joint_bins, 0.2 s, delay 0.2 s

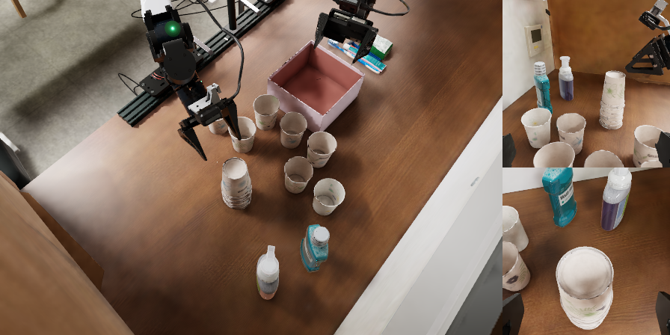R joints -28 73 45 -6 -11 -8, 357 -403 203, 79 -20 -57, -24 -97 1, 82. L joints -23 111 63 47 53 1, 405 -71 250, 24 -97 -1, -97 -24 2, 91. Camera 665 -661 871, -30 35 -89, 76 65 0

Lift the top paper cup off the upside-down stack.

129 134 129 134 129 129 216 128 128 128 128 128 128 246
